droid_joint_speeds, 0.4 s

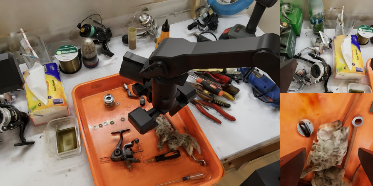R joints 42 115 87 -63 0 26, 272 -60 44, -2 -2 -100, 29 -96 1, 63. L joints -1 70 75 -45 0 -1, 354 306 287, 77 -1 -64, 0 -100 2, 86. Camera -43 127 663, 55 -21 -81, -36 -93 0

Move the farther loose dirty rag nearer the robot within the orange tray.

[0.00, 0.02, -0.05, 0.07, 0.00, 0.00, 0.27, 0.00, 0.00, 0.00, 0.00, 0.00, 0.00, 0.00]
